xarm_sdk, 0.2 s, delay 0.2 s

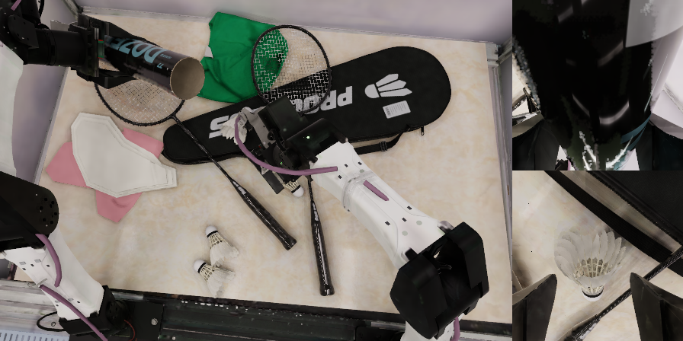R 345 -29 51, 17 19 -97, 73 -69 0, 70. L 498 289 216, 44 -60 -67, 79 -10 61, 62. Camera 154 23 771, 25 2 -97, 10 -99 0
right.set_servo_cartesian([345.1, -29.4, 51.3, -179.8, -14.8, 46.6])
right.set_gripper_position(682)
left.set_servo_cartesian([498.2, 288.6, 216.3, 137.5, 25.5, 61.2])
left.set_gripper_position(608)

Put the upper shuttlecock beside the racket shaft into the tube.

right.set_servo_cartesian([350.9, -23.9, 37.2, -179.9, -16.2, 45.6])
right.set_gripper_position(677)
left.set_servo_cartesian([498.2, 288.6, 216.3, 137.6, 25.5, 61.3])
left.set_gripper_position(206)
